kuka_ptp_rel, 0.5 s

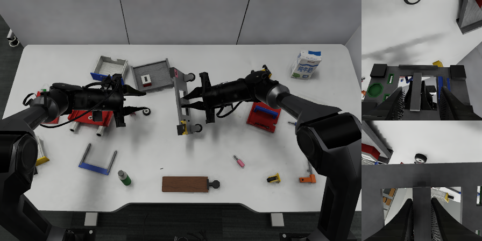R joints 20 122 -80 75 51 36, 394 7 103, 8 84 -54, -92 -15 -36, 16. L joints 0 106 -58 -77 53 -28, 381 137 130, 30 -77 -56, 93 11 34, 34. Camera -14 16 840, 43 1 -90, 2 -100 0

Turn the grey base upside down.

R: PTP_REL {A1 2.70, A2 -3.81, A3 1.99, A4 -7.58, A5 0.10, A6 -7.88}
R: GRIP(0.0)
L: PTP_REL {A1 2.72, A2 -3.05, A3 3.88, A4 2.09, A5 -3.05, A6 1.34}
L: GRIP(34.4)
